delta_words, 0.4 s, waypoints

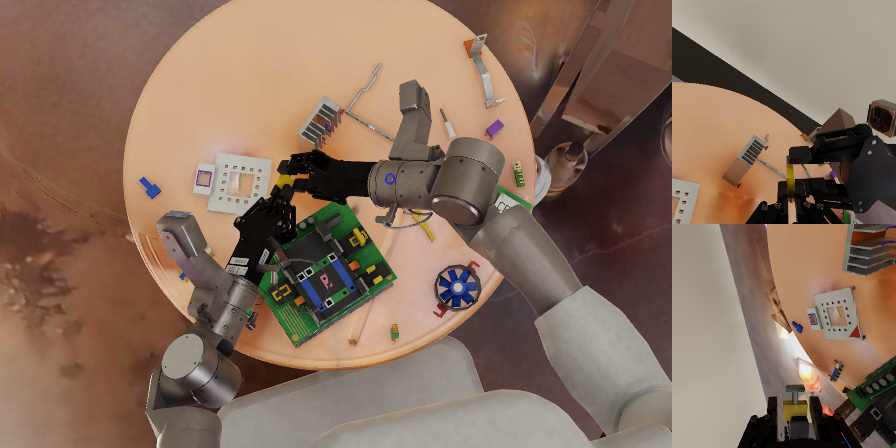R -54 1101 323, -80 57 20, 47 79 -38, 30. L -70 1108 304, 37 21 90, 80 -57 -20, 6. Camera 1304, 0 97 23, 100 0 0

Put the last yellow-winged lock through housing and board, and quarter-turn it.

R right 4 up 3 near 1 tipaway 0 close 1 L right 0 close 6
